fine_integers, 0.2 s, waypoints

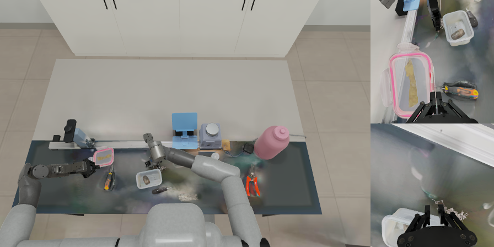R 383 160 36, 1 21 -98, 40 -90 -19, 16. L 344 413 142, 25 -70 -66, -97 -16 -20, 2. Camera 68 -9 1262, 42 -1 -91, 0 -100 1
38260,15960,3580,-28767,-5939,-706,1565,34441,41280,14194,18795,-17437,10214,202

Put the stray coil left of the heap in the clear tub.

38243,15950,2602,-28758,-5954,-702,1586,34455,41258,14204,18787,-17440,10221,0
